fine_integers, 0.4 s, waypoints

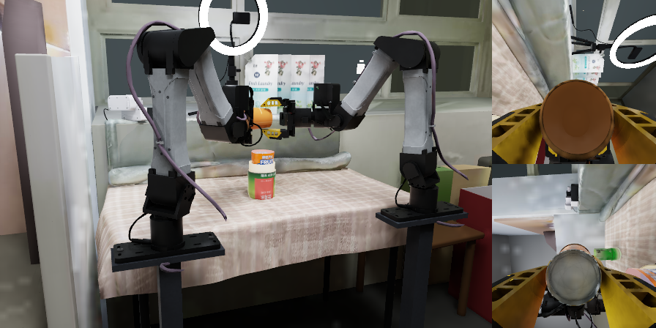R 348 -34 225, 42 91 -1, -3 1 -100, 63. L 348 33 223, 91 -41 -1, 1 -1 100, 72. Camera -745 411 353, 92 -33 -22, -33 -94 0
34761,-3396,22451,-15426,3619,-3121,6256,34804,3326,22293,13937,9005,8965,7153

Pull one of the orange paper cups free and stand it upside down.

34788,-3391,22488,-15421,3619,-3129,6565,34829,3316,22152,13987,9001,8992,7000
